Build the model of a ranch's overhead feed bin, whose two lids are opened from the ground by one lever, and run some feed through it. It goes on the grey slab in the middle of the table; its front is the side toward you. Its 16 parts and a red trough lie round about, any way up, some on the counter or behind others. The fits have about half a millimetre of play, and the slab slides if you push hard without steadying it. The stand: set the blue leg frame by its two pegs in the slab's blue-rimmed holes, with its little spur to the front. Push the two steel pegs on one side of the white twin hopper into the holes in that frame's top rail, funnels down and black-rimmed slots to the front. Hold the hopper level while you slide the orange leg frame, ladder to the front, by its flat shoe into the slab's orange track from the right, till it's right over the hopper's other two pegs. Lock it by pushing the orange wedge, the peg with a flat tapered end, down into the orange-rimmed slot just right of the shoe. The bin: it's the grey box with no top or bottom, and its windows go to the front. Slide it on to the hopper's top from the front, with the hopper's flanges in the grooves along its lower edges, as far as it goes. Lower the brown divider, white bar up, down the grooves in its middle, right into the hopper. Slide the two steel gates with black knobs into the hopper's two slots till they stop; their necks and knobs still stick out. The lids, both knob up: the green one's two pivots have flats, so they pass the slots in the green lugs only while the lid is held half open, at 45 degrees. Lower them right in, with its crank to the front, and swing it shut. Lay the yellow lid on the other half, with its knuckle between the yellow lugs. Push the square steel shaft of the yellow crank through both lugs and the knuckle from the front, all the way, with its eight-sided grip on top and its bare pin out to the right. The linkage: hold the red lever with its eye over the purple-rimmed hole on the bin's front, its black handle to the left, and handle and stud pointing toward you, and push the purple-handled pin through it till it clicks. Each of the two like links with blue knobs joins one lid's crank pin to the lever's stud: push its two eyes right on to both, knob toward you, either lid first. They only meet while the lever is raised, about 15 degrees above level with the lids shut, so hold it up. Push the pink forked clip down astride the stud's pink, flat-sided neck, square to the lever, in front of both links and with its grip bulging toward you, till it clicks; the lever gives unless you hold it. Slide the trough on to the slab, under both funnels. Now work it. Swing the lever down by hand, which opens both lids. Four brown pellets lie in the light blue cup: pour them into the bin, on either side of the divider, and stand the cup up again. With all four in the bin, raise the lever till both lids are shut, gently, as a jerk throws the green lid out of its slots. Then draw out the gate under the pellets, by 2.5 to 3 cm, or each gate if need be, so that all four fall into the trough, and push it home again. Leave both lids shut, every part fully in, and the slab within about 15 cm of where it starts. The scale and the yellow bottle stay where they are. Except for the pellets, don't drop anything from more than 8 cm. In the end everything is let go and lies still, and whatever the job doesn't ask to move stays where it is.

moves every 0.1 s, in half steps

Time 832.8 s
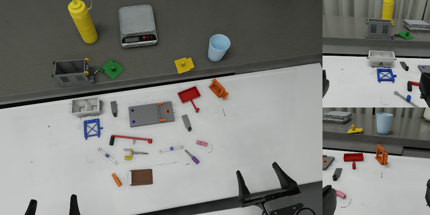C568 R570661269477519596597492524099 L430655245486511598599498514099

L500502510490500498500
L501506520478502497500
L502510537467502493500
L505508547463504492500
L507512558463504490500
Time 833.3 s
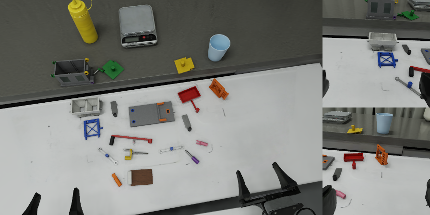C568 R570661269477519596597492524099 L430659249487529595599498514099

L506514566465504490500
L506518574469504491500
L507522580471504489500
L508522586475502490500
L508522588481500491500
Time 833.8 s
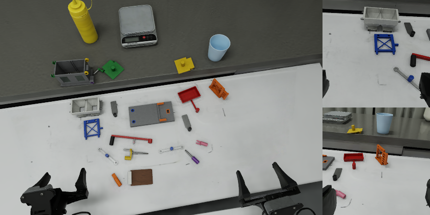C568 R570661269477519596597492524099 L430665262491555583599496513099

L507514570489500494500
L507514570493500495495
L508514574492500497495
L508514578494498497500
L509514580498498500500
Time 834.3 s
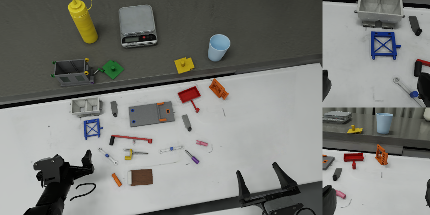C568 R570661269477519596597492524099 L431674279493566575599494515095

L509516582500498502500
L511516585499496504500
L509502560
L509504558501498504500
L511506558
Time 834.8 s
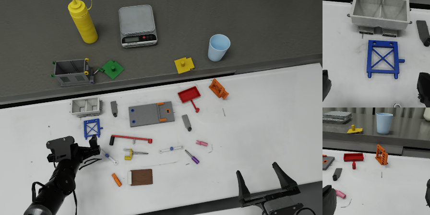C568 R570661269477519596597492524099 L431682293489569571598496520095

L513506561503502505500
L514500553504502503500
L514488537506502503500
L514486529504502501500
L513486522
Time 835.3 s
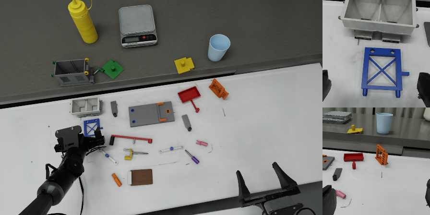C568 R570661269477519596597492524099 L431688300485571569598499522095

L515488523504504501500
L515484521504504501500
L515480519506504499500
L515478519506504499500
L516478517506506499500
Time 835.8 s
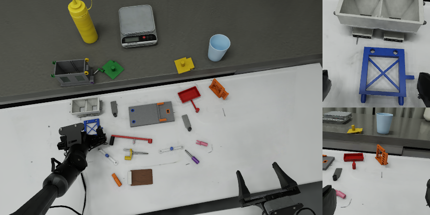C568 R570661269477519596597492524099 L430693303484572567597501523095

L517476519506506499500
L516472515506504499500
L516466513508504499500
L517462511509506497500
L517462509509506497500
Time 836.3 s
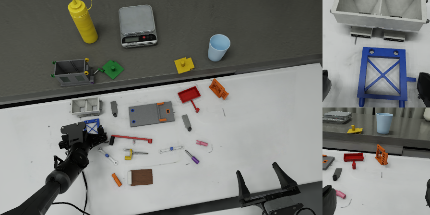C568 R570661269477519596597492524099 L431694304483573566597502523095

L517462509509506497500
L517462509509506497500
L515466506507504497500
L514474504504504499500
L508486501
